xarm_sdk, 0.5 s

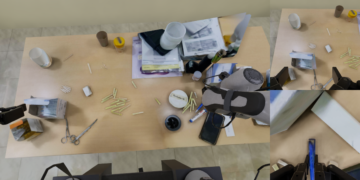R 419 -426 15, 0 1 -100, -76 -65 -1, 13. L 347 364 388, 49 -1 -87, 0 -100 1, 88. Camera 235 -11 839, 31 -2 -95, -6 -100 0
right.set_servo_cartesian([419.3, -426.2, 14.7, -179.6, 0.1, -49.8])
right.set_gripper_position(125)
left.set_servo_cartesian([346.8, 363.8, 387.8, 179.2, -29.5, 0.6])
left.set_gripper_position(850)

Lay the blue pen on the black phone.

right.set_servo_cartesian([355.8, -434.3, 56.3, -179.9, 0.2, -41.9])
right.set_gripper_position(0)
